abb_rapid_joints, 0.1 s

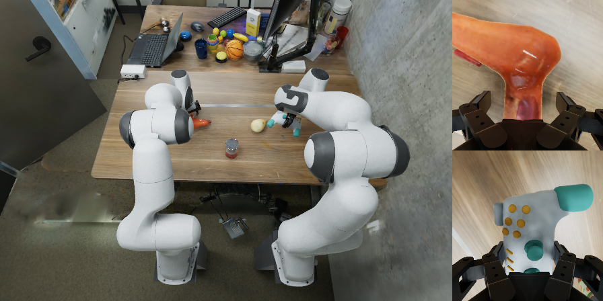R joints 4 9 -6 -128 14 140 56, 552 -242 178, 6 14 -99, -93 38 0, 59. L joints 1 44 -1 -96 1 141 111, 675 259 22, 0 0 -100, -41 91 0, 85. Camera -125 44 1156, 46 0 -89, 1 -100 1
T_ROB_R: MoveAbsJ [4.5,9.1,-6.2,-128.5,14.0,139.6,55.5], vmax, fine, tool0;
T_ROB_R: g_MoveTo 59.2;
T_ROB_L: MoveAbsJ [1.4,44.5,-0.8,-96.3,0.8,140.8,111.3], vmax, fine, tool0;
T_ROB_L: g_MoveTo 84.7;

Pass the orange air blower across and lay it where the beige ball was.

T_ROB_R: g_MoveTo 19.2;
T_ROB_L: MoveAbsJ [1.4,44.3,-0.9,-96.4,0.8,140.7,111.1], vmax, fine, tool0;
T_ROB_L: g_MoveTo 84.5;
